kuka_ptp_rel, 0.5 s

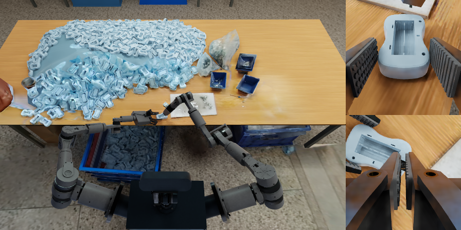R joints -32 107 90 -50 11 76 -18, 618 30 54, 32 24 -92, 73 -68 7, 4. L joints 28 66 2 -69 -31 -7 -46, 602 87 23, 38 -75 -53, -89 -45 0, 51. Camera -155 -27 1306, 52 1 -86, 1 -100 0

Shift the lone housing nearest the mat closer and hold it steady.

R: PTP_REL {A1 1.52, A2 0.75, A3 0.45, A4 3.38, A5 -0.59, A6 -2.08, A7 0.11}
R: GRIP(0.3)
L: GRIP(46.0)
